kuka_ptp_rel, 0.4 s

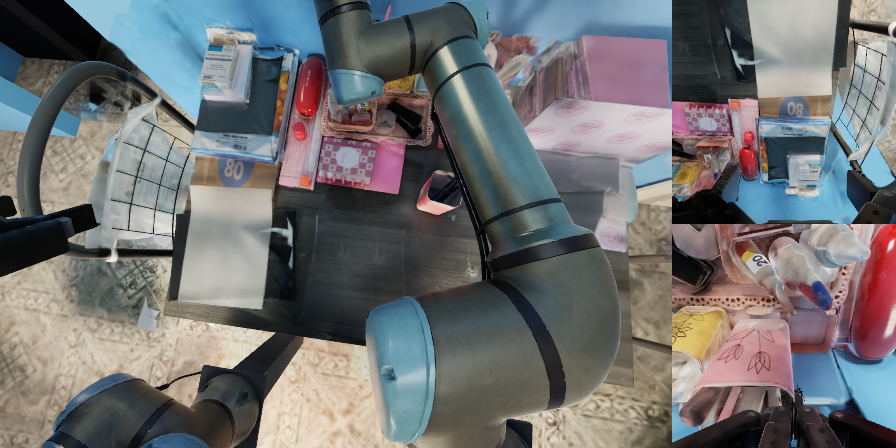R joints 110 -32 40 -126 -101 19, 870 107 156, 49 -2 -87, 1 100 -1, 3. L joints 73 -126 111 -104 -82 -14, 380 361 439, 49 0 -87, 0 100 0, 88. Camera 364 45 688, 15 9 -98, 13 -99 -7

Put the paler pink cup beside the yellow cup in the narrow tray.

R: PTP_REL {A1 -0.37, A2 0.70, A3 0.85, A4 -1.61, A5 0.17, A6 -0.34}
R: GRIP(0.2)
L: GRIP(87.6)
